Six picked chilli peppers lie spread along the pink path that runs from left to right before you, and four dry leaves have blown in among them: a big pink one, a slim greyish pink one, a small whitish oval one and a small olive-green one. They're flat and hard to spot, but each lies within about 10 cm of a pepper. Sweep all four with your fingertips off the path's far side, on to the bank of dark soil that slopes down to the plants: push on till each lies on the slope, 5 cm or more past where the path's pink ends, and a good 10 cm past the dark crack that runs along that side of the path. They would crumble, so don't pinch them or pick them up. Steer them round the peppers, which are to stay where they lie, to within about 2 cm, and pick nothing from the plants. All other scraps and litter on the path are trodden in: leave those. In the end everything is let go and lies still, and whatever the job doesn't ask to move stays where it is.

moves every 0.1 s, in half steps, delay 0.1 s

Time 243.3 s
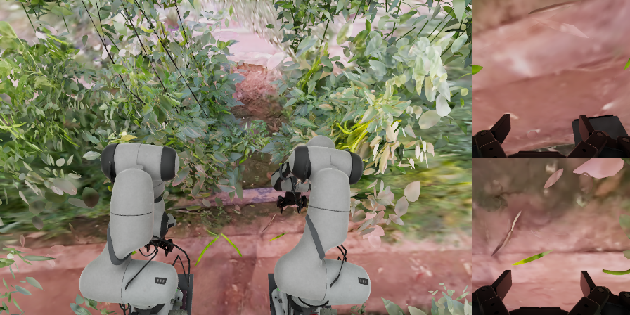C557 R571846386500591459600500500088e566680361 L406843333491591460598500479088e427673358

R496472491
R500480493
R501488494
R504498498
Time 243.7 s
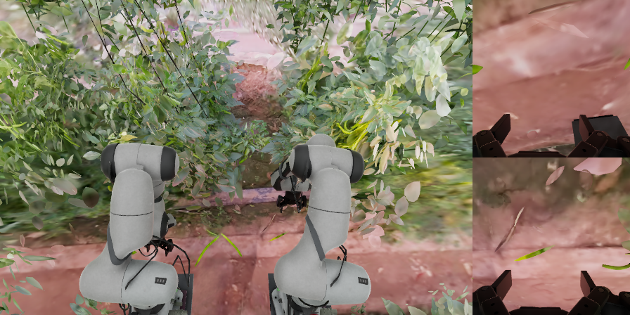C557 R571842385500591459600499499088e565677360 L406843333491591460598500479088e427673358

R504504498
R502506501
R501506503
R501506503
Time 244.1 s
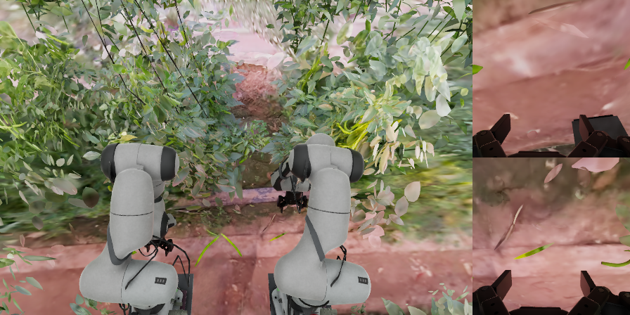C557 R571842385500591459600499499088e565676360 L406843333491591460598500479088e427673358

R501506503
R501506503
R501506503
R501506503
R501506503
R501506503
R501506503
R500506504
R501504503
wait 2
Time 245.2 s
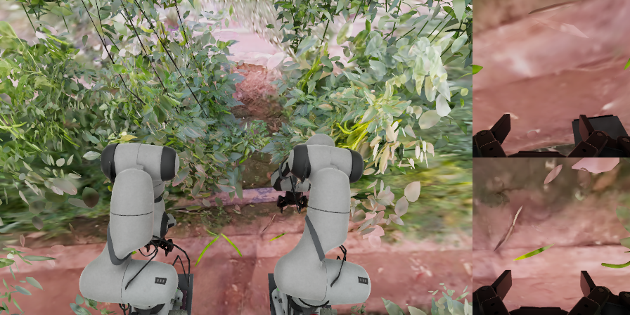C557 R571843385500591459600499499088e565677360 L406843333491591460598500479088e427673358

hold
hold
hold
hold
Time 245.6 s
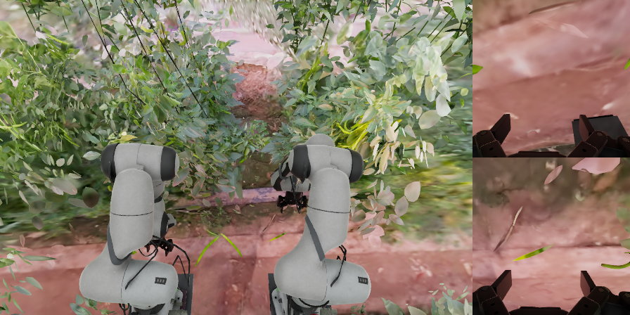C557 R571843385500591459600499499088e565677360 L406843333491591460598500479088e427673358

done
